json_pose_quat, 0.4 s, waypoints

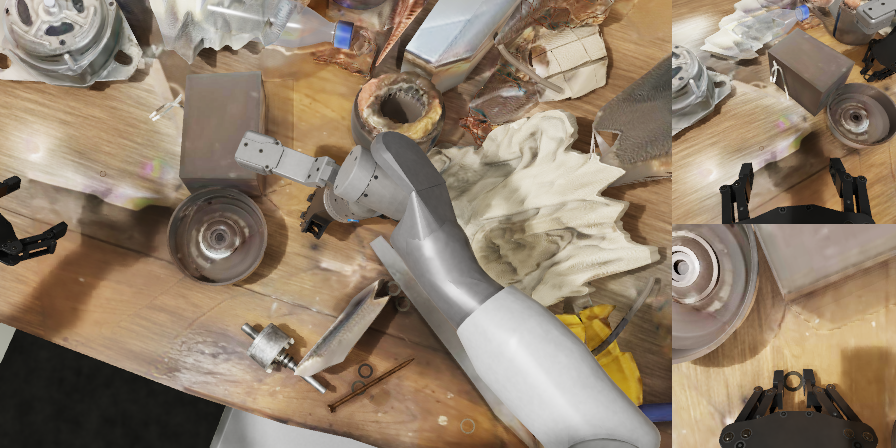R 396 165 13, 1 33 -94, 100 -1 1, 18. L 248 441 178, 74 -30 -60, -37 -93 1, 72. Camera 180 46 1026, 20 8 -98, 36 -93 0
{"right": {"position": [0.396, 0.165, 0.013], "rotation": [0.116, -0.701, -0.693, -0.123], "gripper": 0.018}, "left": {"position": [0.248, 0.441, 0.178], "rotation": [0.090, 0.880, -0.164, 0.437], "gripper": 0.072}}

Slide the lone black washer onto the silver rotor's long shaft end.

{"right": {"position": [0.394, 0.163, 0.009], "rotation": [0.112, -0.704, -0.691, -0.121], "gripper": 0.012}}
